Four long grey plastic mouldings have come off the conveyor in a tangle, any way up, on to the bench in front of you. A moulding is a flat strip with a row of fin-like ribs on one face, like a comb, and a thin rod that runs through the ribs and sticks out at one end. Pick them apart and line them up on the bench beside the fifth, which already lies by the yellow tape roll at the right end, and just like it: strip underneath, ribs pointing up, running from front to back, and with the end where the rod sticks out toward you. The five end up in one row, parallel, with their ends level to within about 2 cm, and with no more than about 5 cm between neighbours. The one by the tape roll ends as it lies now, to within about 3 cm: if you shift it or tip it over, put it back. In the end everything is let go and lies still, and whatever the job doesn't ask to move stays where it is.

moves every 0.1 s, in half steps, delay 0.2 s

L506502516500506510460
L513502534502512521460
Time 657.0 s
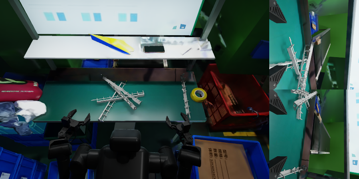C556 R578765379477529593597498524108e568781246 L409771389530529591595500469106e403784257

L522500552504520530460
L525502562505524535463e399466559
L527500566504526540479e396454571
L526504567503526541489
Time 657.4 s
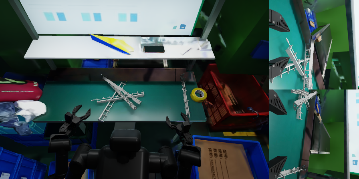C556 R578765379477529593597498524108e568781246 L413771398534533588589519458062e391780264

L527500569504528542500
L526500567503526544500
L524500566503526544500
L526498567504528542500
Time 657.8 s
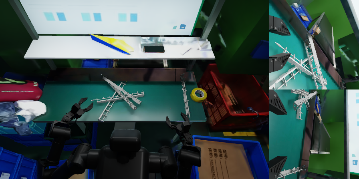C556 R578765379477529593597498524108e568781246 L418771412538542582569546444052e373768281

L523500568504526542500
L520502568503526544500
L519500563504524540500
L505500541501514526500
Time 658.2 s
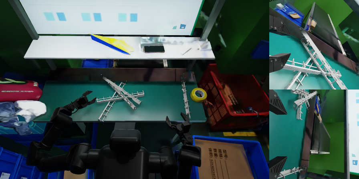C556 R578765379477529593597498524108e568781246 L424771427539553575536566434052e363750301

L510500544502514528500
L519498563505522538500
L532492572505526538500
L529494577504526540500
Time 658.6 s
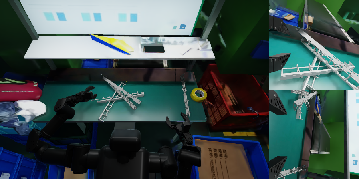C556 R578765379477529593597498524108e568781246 L425772436535560572512573433052e365745315

L529496577505526541500
L526500577505524538500
L523504578504524540500
L523510575503520534500
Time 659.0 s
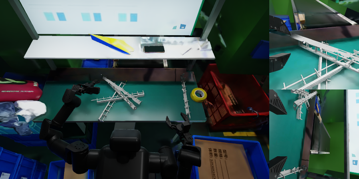C556 R578765379477529593597498524108e568781246 L431772451529568567477573436052e377748334

L522516572504518530500
L516526560502512521500
L513528551501506513500
L505518528498502506500
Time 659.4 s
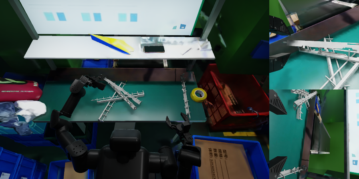C556 R578765379477529593597498524108e568781246 L436776465523572566453567443052e388745348

L501506508
L496498502
hold
hold
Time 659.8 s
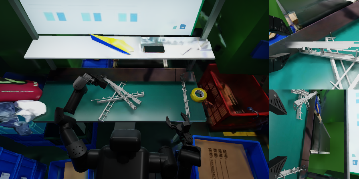C556 R578765379477529593597498524108e568781246 L437778468522573565451566443052e394743352

L507518515
L514536529
L516546533
L510544534
L506534529
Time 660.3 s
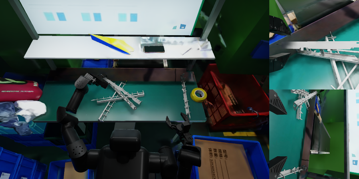C556 R578765379477529593597498524108e568781246 L439784473522573565451566443052e398743355

L505526523
L501512513500500500460
L500504503500500500460
L499500502500498500469
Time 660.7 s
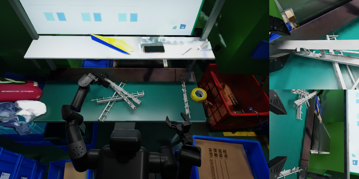C556 R578765379477529593597498524108e568781246 L441789478522573565451566443042e405742358

L499500502500500500487
L500500500500500500487
L500500500500500500487
L500484500
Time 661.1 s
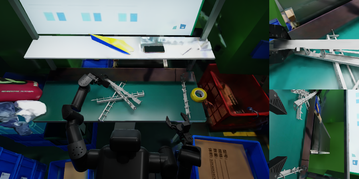C556 R578765379477529593597498524108e568781246 L440789478522573565451566443024e405741358

L500470500
L502446501
L500434503
L499430504
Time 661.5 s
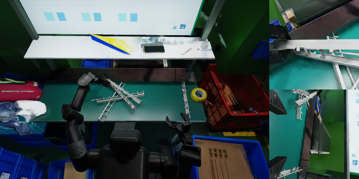C556 R578765379477529593597498524108e568781246 L440785477522574564451565442024e405739359

L500434503
L503460502
L504484501
L506498499
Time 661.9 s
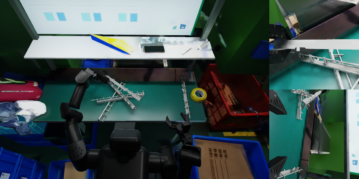C556 R578765379477529593597498524108e568781246 L440773478522573565451566443024e405736359

hold
hold
hold
R486500502497498505460 L503498485495490504490
R472500505493494510460 L505498469488482506490
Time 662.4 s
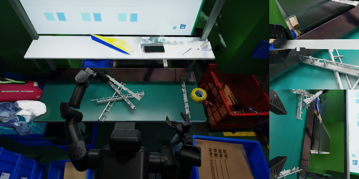C556 R578765379477529593597498524108e569782248 L440773478522573565451566443024e404736359

R463492508491492513460e541508542 L514494453483476510490
R459490510488492516460e548510554 L511492444479468512490
R456492510486492517460 L520488438477466511490
R452490512486490520468 L522492435474466509490
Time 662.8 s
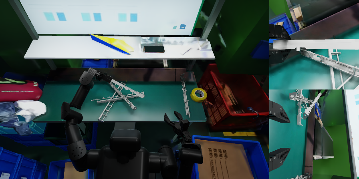C556 R570766379469534589595511529062e573784256 L440772469504582557460553426024e405738359

R448480515488488524481e528518616 L521490436473464508490
R448480517488490524493e548494578 L518486437473464508490
R446490513483488524500 L518486437472464505490
R439496510479486527500 L512488438473462503490e515408513
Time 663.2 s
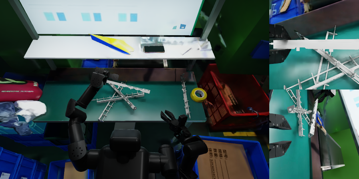C556 R559765381458538582590529533032e581786272 L444771454486592536480533408024e412734362

R441502510480486525500e581446479 L508486437473462503490
R441508507478486524500e569448483 L488478437473458508490e524382505
R439512503477486523500 L491478440472458505490
R439508506479486522500 L495480445475460504490
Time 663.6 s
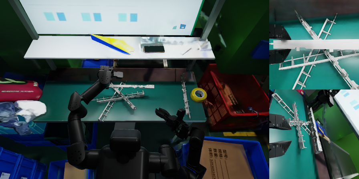C556 R546763384443538572579550536032e593779276 L448770439482598508507510401024e418719364

R441504507481486523500 L499482443474460499490
R443500508481488523500 L499482443476462495490
R441500510481488523500 L497482442477460494490
R440500509481488523500 L501484440475460490490
